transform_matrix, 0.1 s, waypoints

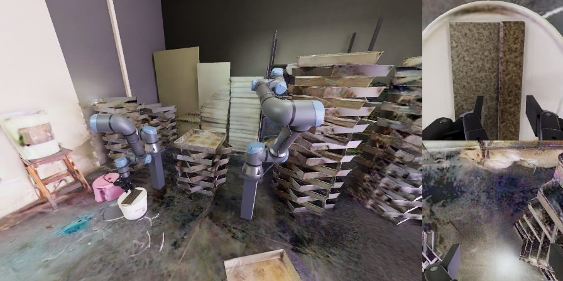R 374 -531 875, 49 1 -87, 1 -100 -1, 88. L -335 468 209, 0 0 -100, -24 97 0, 45. Camera -984 -559 1108, 85 36 -39, 39 -92 0
right matrix: 0.873 0.009 0.487 0.374 0.005 -1.000 0.010 -0.531 0.487 -0.006 -0.873 0.875; gripper: 0.088
left matrix: -0.971 -0.241 0.000 -0.335 -0.241 0.971 -0.004 0.468 0.001 -0.004 -1.000 0.209; gripper: 0.045

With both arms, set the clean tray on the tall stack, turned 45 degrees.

left matrix: -0.906 -0.424 -0.002 -0.304 -0.424 0.906 0.004 0.408 0.000 0.005 -1.000 0.265
